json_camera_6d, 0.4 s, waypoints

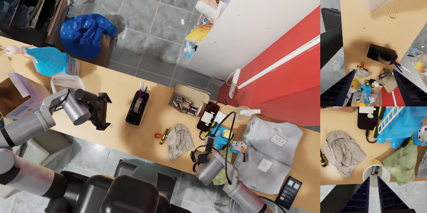R 201 241 1185, 5 -1 100, 95 30 -5, 20. L -228 29 1102, 19 11 97, 4 -99 11, 92. Camera 1338, -2 -11 -99
{"right": {"position": [0.201, 0.241, 1.185], "rotation": [0.299, -0.954, -0.023, 0.953, 0.300, -0.045], "gripper": 0.020}, "left": {"position": [-0.228, 0.029, 1.102], "rotation": [-0.980, -0.020, 0.196, 0.041, -0.994, 0.105], "gripper": 0.092}}

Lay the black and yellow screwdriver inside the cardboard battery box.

{"right": {"position": [0.078, 0.160, 1.197], "rotation": [0.387, -0.921, 0.041, 0.921, 0.385, -0.051], "gripper": 0.019}, "left": {"position": [-0.228, 0.029, 1.102], "rotation": [-0.981, -0.020, 0.195, 0.041, -0.994, 0.106], "gripper": 0.093}}
